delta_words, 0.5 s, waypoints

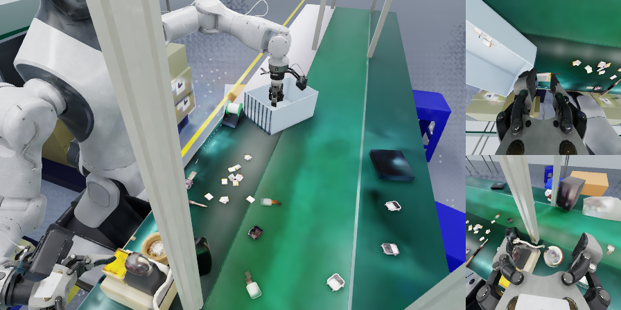R -228 513 190, 96 27 2, 1 2 -100, 121. L 179 601 996, 3 100 -1, -25 0 -97, 25. Camera 803, 0 67 74, 100 0 0

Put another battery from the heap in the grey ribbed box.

L right 53 down 36 away 138 tipaway 1 ccw 29 tipright 6 close 25
